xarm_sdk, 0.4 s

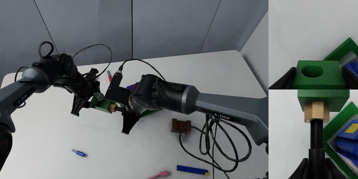R 290 26 158, 29 17 -94, 87 -45 18, 17. L 362 143 139, 9 -25 -97, 88 -44 20, 49. Camera 10 48 710, 55 -8 -83, -14 -99 0
right.set_servo_cartesian([290.2, 25.6, 157.6, 168.9, -16.3, 65.6])
right.set_gripper_position(145)
left.set_servo_cartesian([362.5, 142.5, 138.9, 168.6, 10.1, 61.2])
left.set_gripper_position(413)

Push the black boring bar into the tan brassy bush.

right.set_servo_cartesian([301.2, 45.4, 154.5, 169.1, -16.3, 65.4])
right.set_gripper_position(125)
left.set_servo_cartesian([362.6, 142.5, 138.8, 168.6, 10.1, 61.2])
left.set_gripper_position(41)
